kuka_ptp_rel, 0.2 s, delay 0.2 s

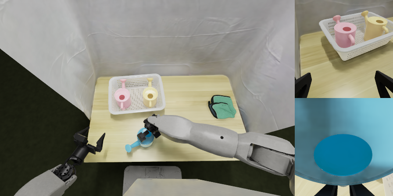R joints -31 -26 81 94 57 -36 79, 370 5 97, 11 -14 -98, 81 59 1, 15. L joints -41 57 -18 -107 37 -24 -10, 329 317 187, 89 -34 -31, -36 -93 0, 89. Torso joints -100. Base. Head 0 64. Camera 164 64 926, 44 -1 -90, 1 -100 1

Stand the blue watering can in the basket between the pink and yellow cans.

R: PTP_REL {A1 -0.03, A2 0.00, A3 0.00, A4 0.79, A5 0.00, A6 0.00, A7 1.15}
R: GRIP(0.0)
L: GRIP(90.0)
